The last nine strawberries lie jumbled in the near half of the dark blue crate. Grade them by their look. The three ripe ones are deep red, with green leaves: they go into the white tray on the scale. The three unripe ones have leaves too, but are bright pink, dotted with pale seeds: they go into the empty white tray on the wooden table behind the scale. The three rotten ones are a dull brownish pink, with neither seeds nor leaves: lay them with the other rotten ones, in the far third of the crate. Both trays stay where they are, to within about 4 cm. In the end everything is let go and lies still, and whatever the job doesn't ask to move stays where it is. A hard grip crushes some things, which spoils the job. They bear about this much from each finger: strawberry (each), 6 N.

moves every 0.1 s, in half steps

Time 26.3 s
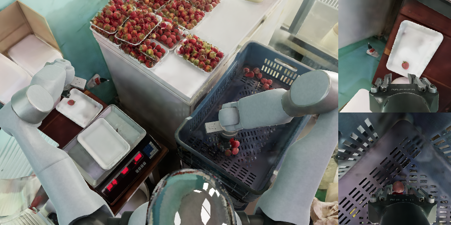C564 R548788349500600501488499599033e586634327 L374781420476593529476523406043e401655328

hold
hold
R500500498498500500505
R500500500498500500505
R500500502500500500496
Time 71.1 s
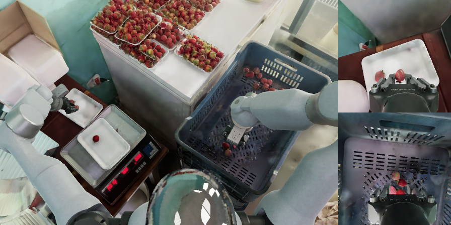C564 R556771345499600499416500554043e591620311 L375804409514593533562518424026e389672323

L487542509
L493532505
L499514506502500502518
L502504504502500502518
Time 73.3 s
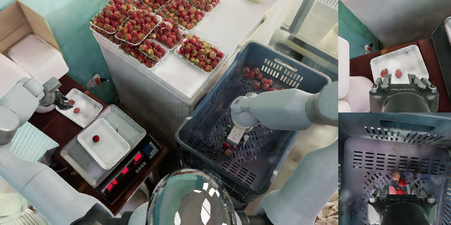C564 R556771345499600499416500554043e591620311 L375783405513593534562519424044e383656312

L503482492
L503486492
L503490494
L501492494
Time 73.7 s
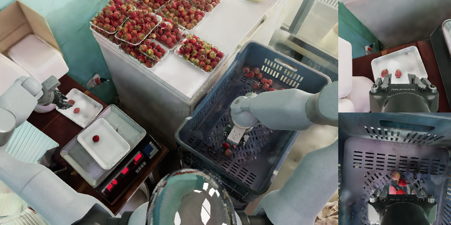C564 R556771345499600499416500554043e591620311 L375781405513593534562519424044e382654310

L501492494
L501490494
L501490494
L501494494
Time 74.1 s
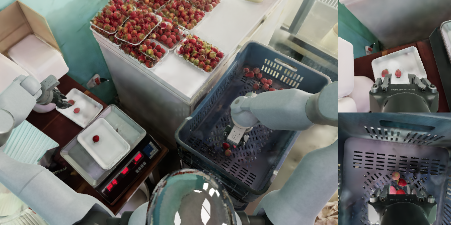C564 R556771345499600500416500554043e591620311 L375778404513593534562519424044e382653309

L500500496
L500502496
hold
hold
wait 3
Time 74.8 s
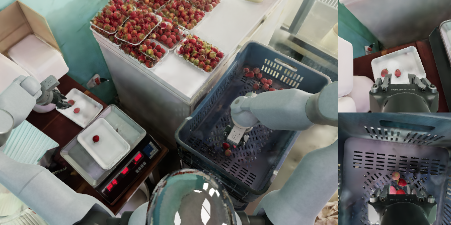C564 R556771345499600500416500554043e591621312 L375779404513593534562519424044e382653309

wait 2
R499522486
R496542474502500500500
R496534474
R500532482
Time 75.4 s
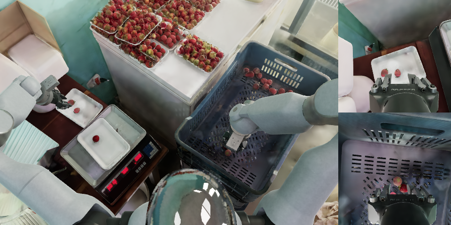C564 R555776342499600500416499554043e591623315 L375779404513593534562519424044e382653309

R500536496
R501528494
R502522498
R502522502
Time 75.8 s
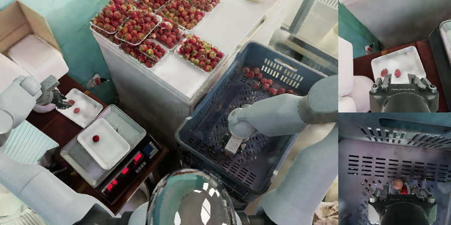C564 R555782341499600500416499554043e591627318 L375779404513593534562519424044e382653309

R502524500e507524517
R502520502e507520513
R500510502
R498508504500500500495
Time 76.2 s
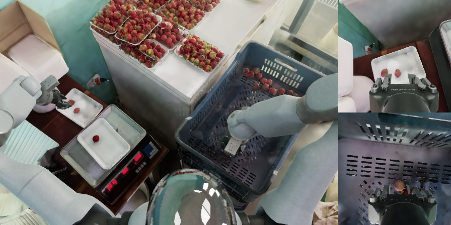C564 R556785340500600500416500554043e591630321 L375779404513593534562519424044e382653309

R497510506500500500495
R498512504500500500495
R500512504502500500495
R500510504502500500495
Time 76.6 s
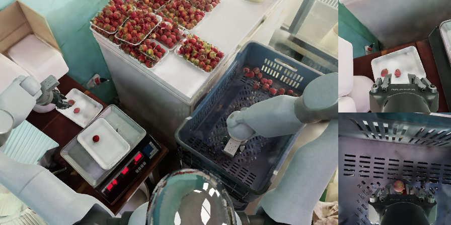C564 R555787341500600500416499554037e591631322 L375779404513593534562519424044e382653309

R500506502500500500495
R500502502500500500495
R500500502500500500495
R500500500500500500495
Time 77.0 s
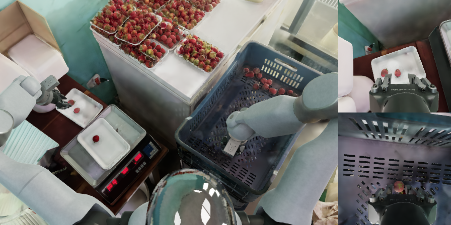C564 R556788341500600500416500554031e591632323 L375779404513593534562519424044e382653309

hold
hold
hold
hold
R500500500500500500505
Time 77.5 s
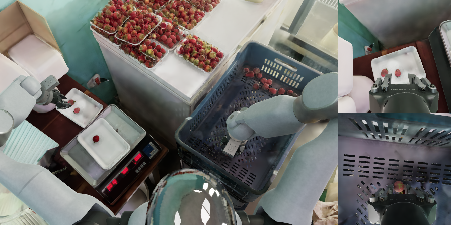C564 R555788341500600500416500554029e591632323 L375779404513593534562519424044e382653309

R500500500500500500505
R500500500500500500496
R500500500500500500494
R500500502500500500495
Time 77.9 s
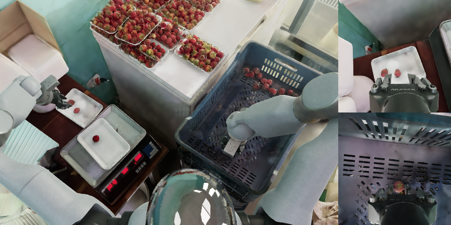C564 R555788341500600500416500554028e591632323 L375779404513593534562519424044e382653309

hold
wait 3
R500500500500500500505
R500500500500500500505
R500500500500500500496
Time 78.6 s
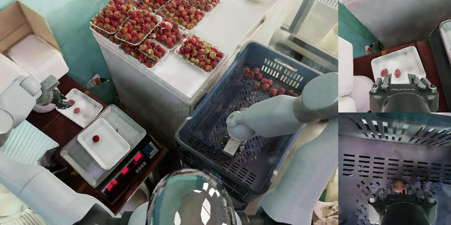C564 R555788341500600500416500554030e591632323 L375779404513593534562519424044e382653309

R500500500500500500494
R500500500500500500495
hold
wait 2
R500482500
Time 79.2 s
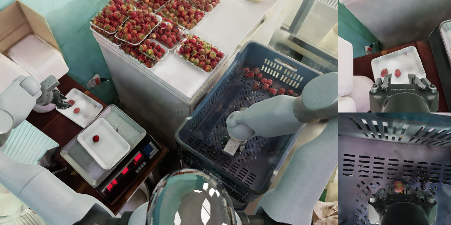C564 R555788341500600500416500554026e591632323 L375779404513593534562519424044e382653309

R500464500
R500440500
R498428500
R496416502
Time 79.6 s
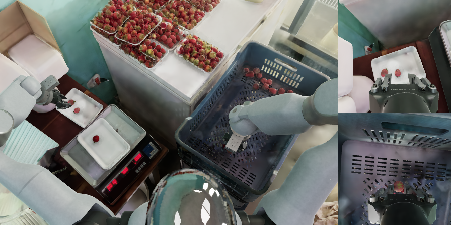C564 R556776341500600500416500555026e593624314 L375779404513593534562519424044e382653309

R496412502e532458431
R498444502e528478456
R494482501
R498500496
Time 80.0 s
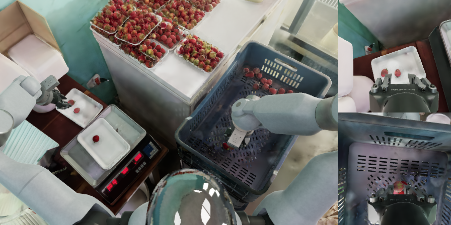C564 R556767341500600500416500554026e596619307 L375779404513593534562519424044e382652309

hold
hold
R514500521502504500500 L527492494500504500500
R532500545504506502500 L553482487500508498500
R545500562506510503500 L572478484498510498500
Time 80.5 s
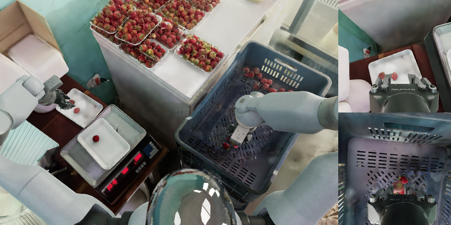C564 R559767346499600502418498556026e598620307 L381776402515593533560518422044e382650307

R544500564506510503500 L572482482498510498500
R544502564506510503500 L572482484498510498500
R544502564506510503500e528524502 L568482482498510500500
R545502562506510503500e530526503 L570480482498510500500e497486486
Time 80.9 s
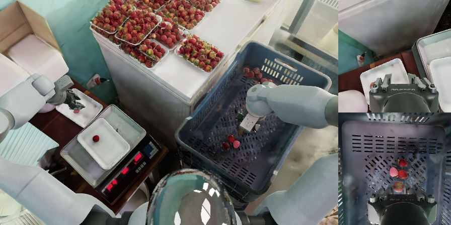C564 R567767358497600505421494562026e603624307 L395772399517594531555517418044e383645305

R545500562504510502500 L572480482498510498500e495490486
R547500562504510500500 L574478484498510496500
R549502563506510501500 L572478484498510498500
R547502560506508503500 L572478484500510500500
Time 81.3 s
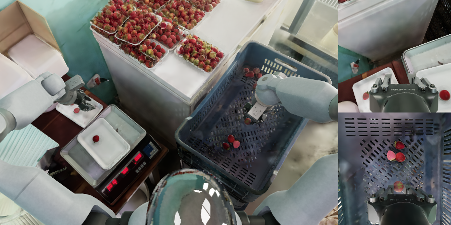C564 R575767369496600508425492566026e605627308 L407769396520594528550515415044e383643304

R547500562506508503500 L572478484500510498500
R547500562506510503500 L574478484498510498500
R547502562506510503500e519530512 L572478484498510498500
R547502562504510502500e517532512 L572478484498510498500e502494498
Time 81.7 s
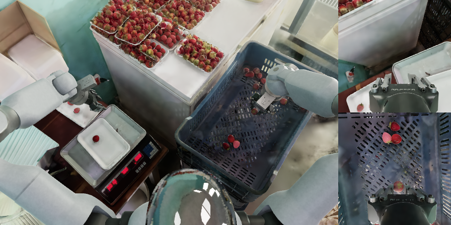C564 R584767382494599512430488570026e608632310 L422764392523594526544513411044e385638304

R545500562504510500500 L570480484498510498500e502496498
R544498564506510501500 L572478484498510498500
R543500562506510503500 L570478482498510500500
R542500564506510503500 L572476484500510498500
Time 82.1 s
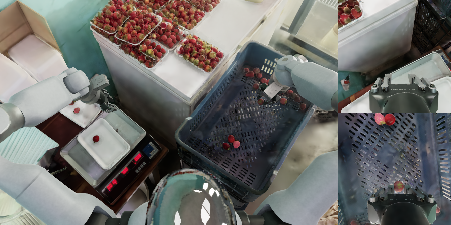C564 R593767393494599515435485574026e609637313 L436760389526594523538512408044e387636304

R544500564506510503500 L570478484500510498500
R544506564506510503500 L570480484498510500500
R542510564508510503500e508540521 L570478484498510500500
R537528556506506503500e504548526 L570478484498510498500
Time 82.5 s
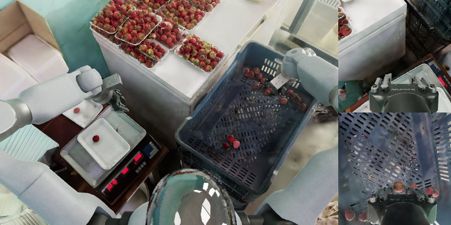C564 R601769405493598520440480577026e609644318 L449756385528594520532510406044e391633306

R534542545 L568480484498510498500
R527552533 L570480484500510498500
R518552528 L570480482498510498500
R509544515 L568480482498510500500e543472516
